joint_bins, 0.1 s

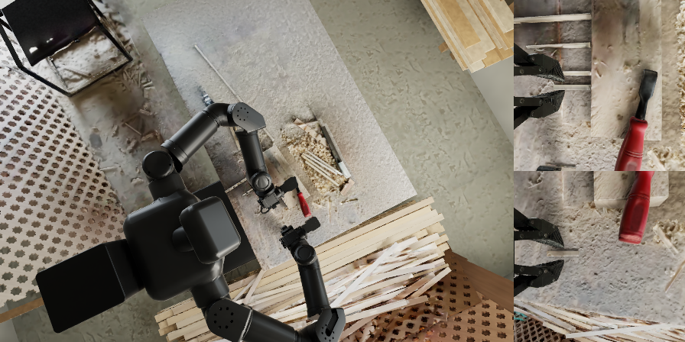R joints -79 -50 116 -113 -140 20 -58, 297 -168 22, 0 0 -100, 12 -99 0, 24. L joints 100 155 62 -114 159 -16 66, 282 11 33, 0 0 -100, 14 -99 0, 17. Camera 211 -18 1404, 6 13 -99, 91 -42 0

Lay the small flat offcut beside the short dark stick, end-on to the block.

128 128 128 128 128 128 128 58 122 122 123 126 122 145 124 76
